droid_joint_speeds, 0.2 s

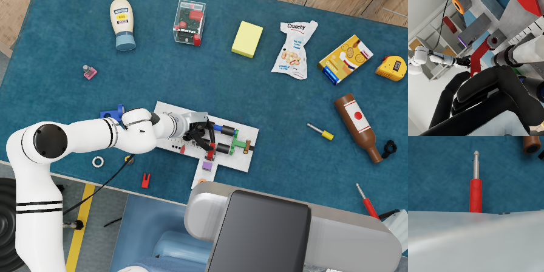R joints 7 -81 21 -112 -23 90 -34, 268 -466 56, 40 31 -87, 61 -80 -1, 15, tips -30 85 132, -34 115 131, -30 80 72, -46 83 67, -64 89 60. L joints -79 -80 -15 -77 -97 20 94, 372 15 89, -37 -89 -27, 67 -5 -74, 16, tips 33 84 132, 38 117 130, 32 81 71, 49 85 65, 65 90 57. Camera 194 1 1125, 19 4 -98, 20 -98 0

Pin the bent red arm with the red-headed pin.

[0.19, -0.16, -0.10, -0.21, -0.03, 0.22, -0.25, 1.00, 0.000, 0.000, 0.000, 0.000, 0.000, 0.000, 0.000, 0.000, 0.000, 0.000, 0.000, 0.000, 0.000, 0.000, 0.000, 0.00, 0.00, 0.00, 0.00, 0.00, 0.00, 0.00, 1.00, 0.000, 0.000, 0.000, 0.000, 0.000, 0.000, 0.000, 0.000, 0.000, 0.000, 0.000, 0.000, 0.000, 0.000, 0.000]
